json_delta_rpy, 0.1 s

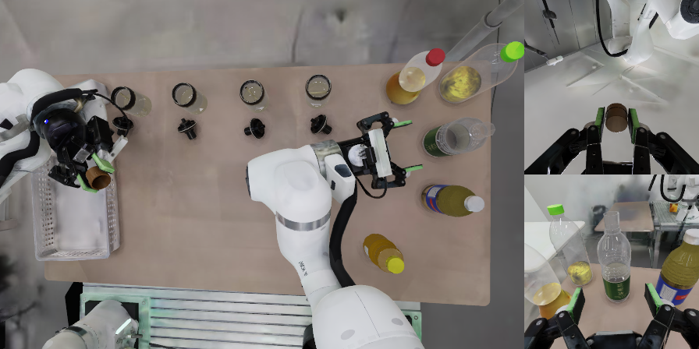R 517 -421 157, 21 -94 -26, -98 -22 -1, 82. L 454 139 350, -60 -71 38, 76 -65 -1, 33. Camera 449 -206 852, 1 14 -99, 0 -99 -14

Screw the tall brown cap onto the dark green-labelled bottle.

{"right": {"position": {"x": -0.5, "y": -2.4, "z": -2.0}, "rotation": {"roll": -0.7, "pitch": 0.0, "yaw": -0.3}}, "left": {"grip": 0.00}}
